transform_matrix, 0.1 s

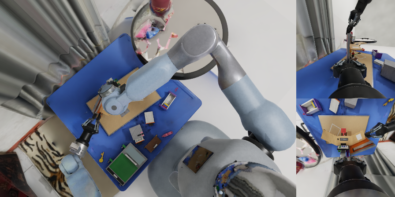R 572 17 221, 49 -9 -87, 18 98 0, 18. L 531 132 87, 32 -91 -25, -94 -33 0, 11. Camera 267 52 1304, 10 -11 -99, -73 -69 0
right matrix: -0.855 0.178 0.487 0.572 0.153 0.984 -0.090 0.017 -0.495 -0.002 -0.869 0.221; gripper: 0.018
left matrix: 0.088 -0.943 0.322 0.531 -0.235 -0.334 -0.913 0.132 0.968 0.005 -0.251 0.087; gripper: 0.011

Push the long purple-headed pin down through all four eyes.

right matrix: -0.856 0.178 0.486 0.572 0.154 0.984 -0.090 0.017 -0.494 -0.003 -0.869 0.221
left matrix: 0.088 -0.943 0.322 0.531 -0.234 -0.334 -0.913 0.132 0.968 0.005 -0.250 0.087; gripper: 0.025
